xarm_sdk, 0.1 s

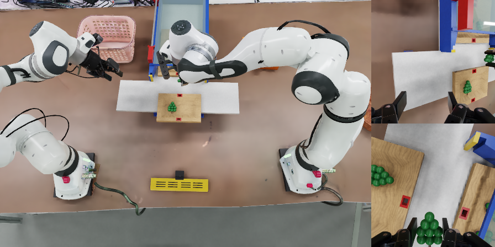R 347 14 197, 2 1 -100, 97 25 2, 41. L 328 300 268, -3 -53 -85, -5 -85 53, 66. Camera -304 -4 1267, 38 1 -93, -2 -100 -1
right.set_servo_cartesian([347.1, 13.9, 196.9, 178.8, -0.1, 104.7])
right.set_gripper_position(393)
left.set_servo_cartesian([328.4, 300.2, 267.8, 148.0, -0.2, -3.2])
left.set_gripper_position(635)

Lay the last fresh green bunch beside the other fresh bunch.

right.set_servo_cartesian([339.5, 14.5, 202.9, 180.3, 0.1, 104.7])
right.set_gripper_position(394)
left.set_servo_cartesian([328.5, 300.1, 267.9, 148.0, -0.2, -3.2])
left.set_gripper_position(634)
